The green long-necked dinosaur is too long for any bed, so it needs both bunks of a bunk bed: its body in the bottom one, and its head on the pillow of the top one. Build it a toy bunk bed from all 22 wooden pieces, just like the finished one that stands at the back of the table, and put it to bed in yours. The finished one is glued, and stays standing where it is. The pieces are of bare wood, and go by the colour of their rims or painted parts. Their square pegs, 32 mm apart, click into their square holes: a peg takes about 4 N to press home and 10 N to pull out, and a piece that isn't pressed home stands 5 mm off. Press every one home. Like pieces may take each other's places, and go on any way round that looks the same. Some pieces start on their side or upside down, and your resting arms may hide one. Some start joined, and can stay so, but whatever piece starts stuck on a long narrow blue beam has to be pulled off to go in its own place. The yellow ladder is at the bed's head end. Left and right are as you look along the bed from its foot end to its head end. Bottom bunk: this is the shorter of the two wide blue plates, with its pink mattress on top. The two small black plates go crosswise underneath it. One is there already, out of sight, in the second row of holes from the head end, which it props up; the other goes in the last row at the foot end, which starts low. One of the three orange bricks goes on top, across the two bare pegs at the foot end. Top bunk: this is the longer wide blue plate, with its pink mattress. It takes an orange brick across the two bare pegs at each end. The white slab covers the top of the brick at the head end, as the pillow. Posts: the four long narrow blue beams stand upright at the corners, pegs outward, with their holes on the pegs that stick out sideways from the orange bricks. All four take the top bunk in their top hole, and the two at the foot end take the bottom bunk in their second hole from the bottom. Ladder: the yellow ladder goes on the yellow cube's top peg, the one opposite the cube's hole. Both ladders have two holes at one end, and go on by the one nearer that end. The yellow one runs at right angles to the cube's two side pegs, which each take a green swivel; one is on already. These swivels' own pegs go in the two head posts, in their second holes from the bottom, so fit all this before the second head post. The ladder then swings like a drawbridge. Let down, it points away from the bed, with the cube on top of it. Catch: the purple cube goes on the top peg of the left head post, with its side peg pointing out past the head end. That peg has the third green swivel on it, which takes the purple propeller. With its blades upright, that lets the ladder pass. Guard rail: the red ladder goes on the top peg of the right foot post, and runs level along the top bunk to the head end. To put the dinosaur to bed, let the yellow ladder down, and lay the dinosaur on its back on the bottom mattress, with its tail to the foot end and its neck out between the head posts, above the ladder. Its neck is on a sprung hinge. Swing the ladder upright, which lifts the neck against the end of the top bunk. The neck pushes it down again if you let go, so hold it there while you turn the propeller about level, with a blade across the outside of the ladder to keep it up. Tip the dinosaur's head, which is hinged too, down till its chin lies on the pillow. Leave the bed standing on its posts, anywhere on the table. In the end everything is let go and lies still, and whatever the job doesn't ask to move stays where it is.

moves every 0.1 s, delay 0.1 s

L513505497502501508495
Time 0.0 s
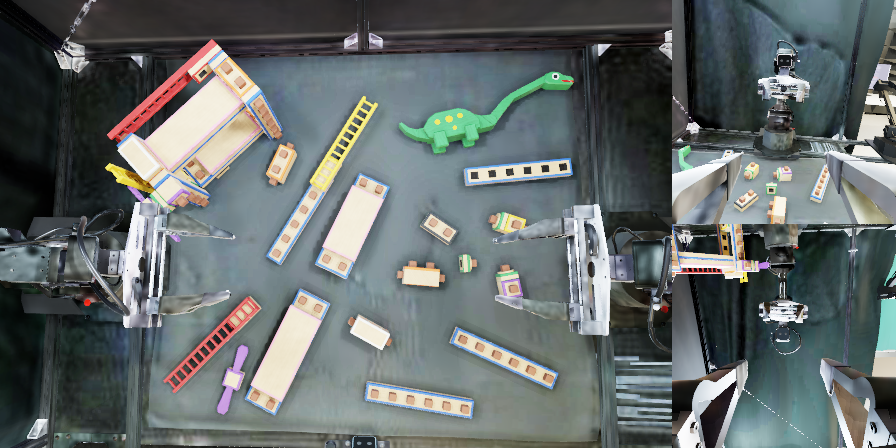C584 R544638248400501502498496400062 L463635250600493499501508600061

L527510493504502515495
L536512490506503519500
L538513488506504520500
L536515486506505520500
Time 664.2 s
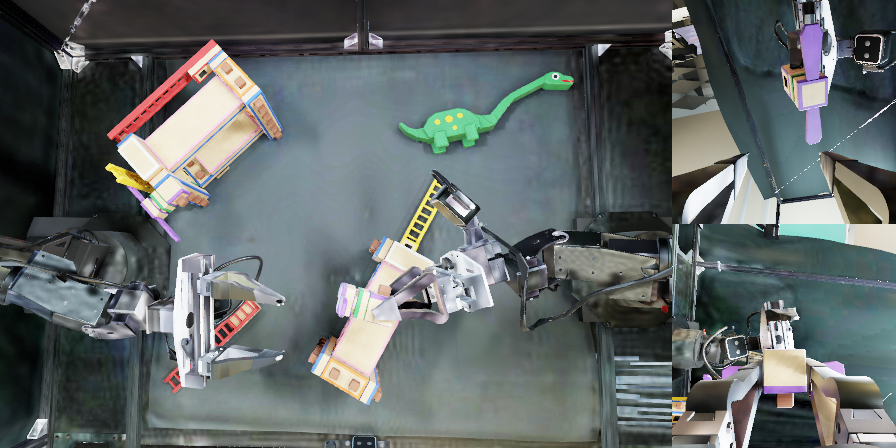C584 R506629240403495477508401489031 L479623234599486495499527404053

R497506530507512501490 L489495519514497496500
R494509530508512500490 L487497519515496497500
R489513533511513499490 L484498518517496497500
R491511525508510498490 L488501516514496498500
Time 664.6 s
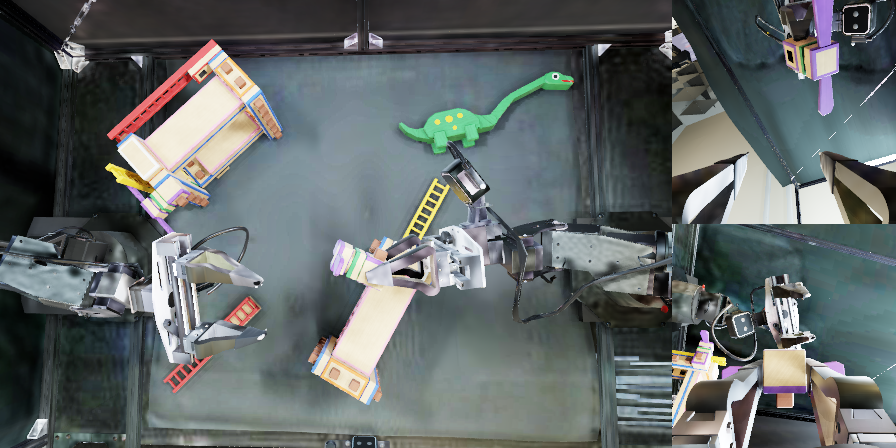C584 R503631251400495491507403475031 L474620240598481495504544410053

R490509527508511498490 L488503518515495498500
R488509531511513498490 L486505518518495499500
R491508524508509499490 L490505516513496500500
R491509527508510498490 L489506516514494500500
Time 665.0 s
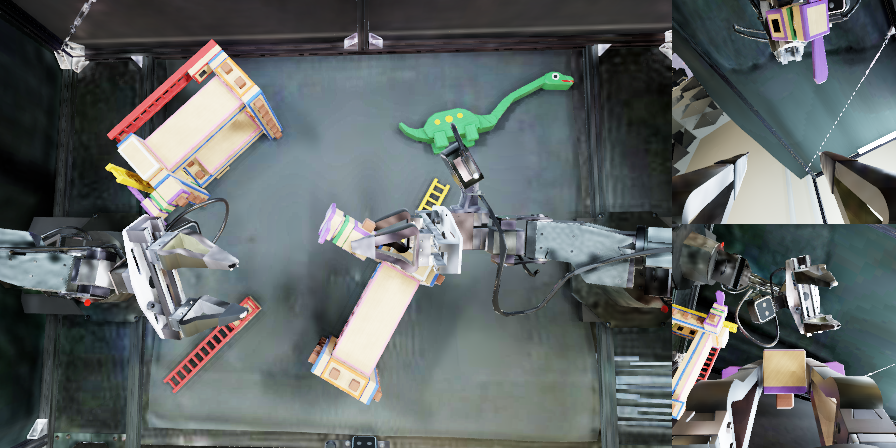C584 R499635260400498504501407464031 L469619245598479497510559420053

R490511531511512496490 L486508516518494500500
R493509523508509497490 L490507513514495500500
R494511525508510496490 L496506510507496501500
R493515529511511494490 L500505502
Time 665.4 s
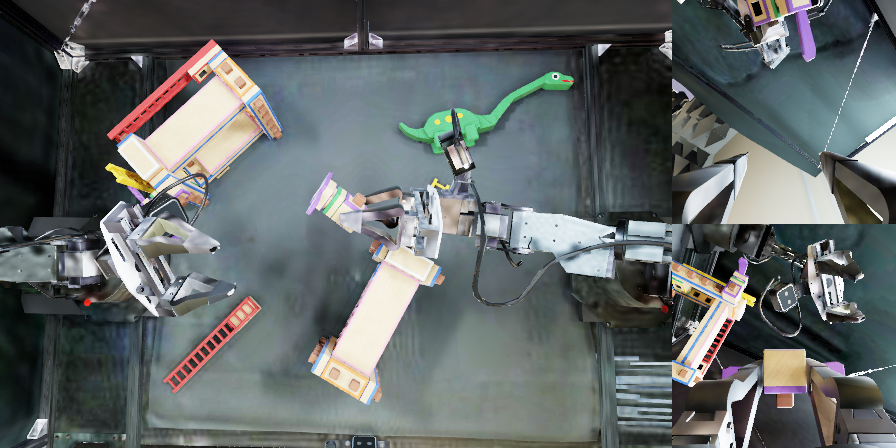C584 R497639268401500515493412454031 L465620249598479499514570430053

R494512523508509495490 L501505501
R495514526508509494490 L501504501
R495517529511510492490 L502504500
R497512523508508494490 L502504501
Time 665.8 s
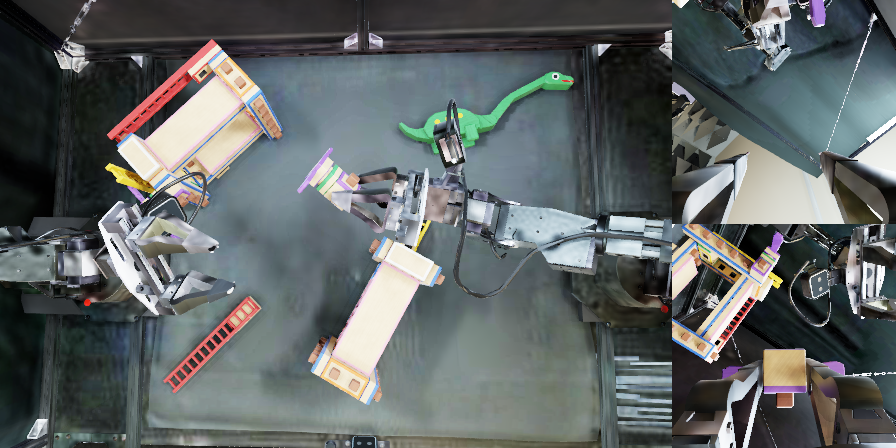C584 R494645278404506528479421443031 L465621249598479499514570430053

R498515524507508493490 L501503501
R498519527509510491490 L501503500
R499515521507507493490
R500516523507508492490
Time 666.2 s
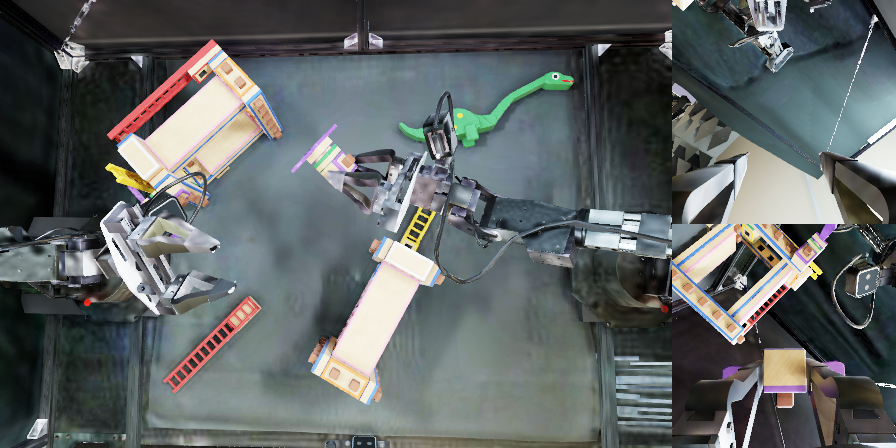C584 R493651285408511537467429438031 L465621249598480499514570430053

R500520526509508489490
R501516520507506492490
R502518522506507491490
R502522524508507488490
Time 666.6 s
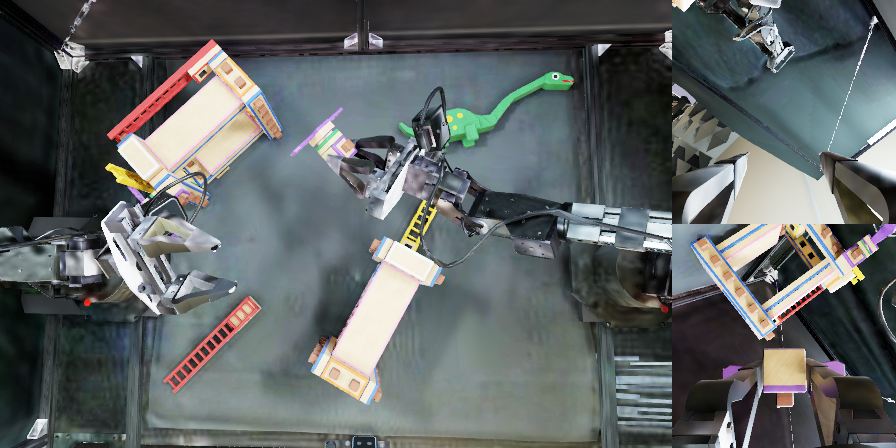C584 R493658293413518547452442434031 L465621249598480499514570430053

R502516519506506491490
R504519520505506490490
R505524522507506486490
R504518517505504490490
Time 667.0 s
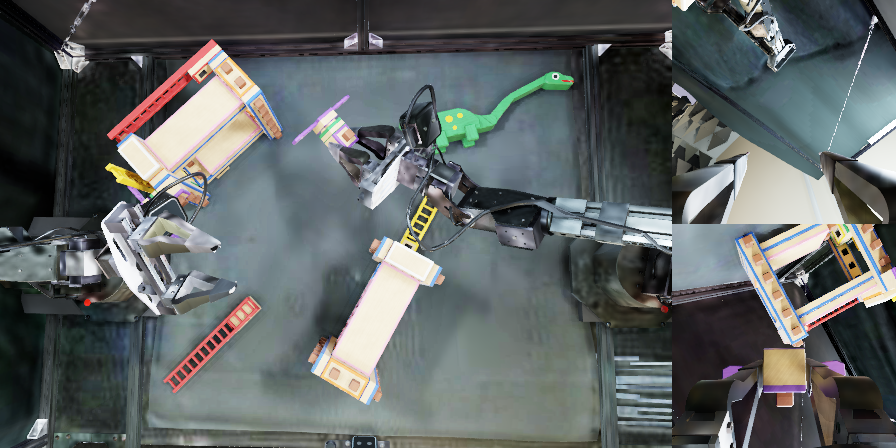C584 R494667300420526555440458432031 L465621249598480499514570430053

R505519518504505489490
R506524520505505486490
R505519515504504489490
R507521515503503489490
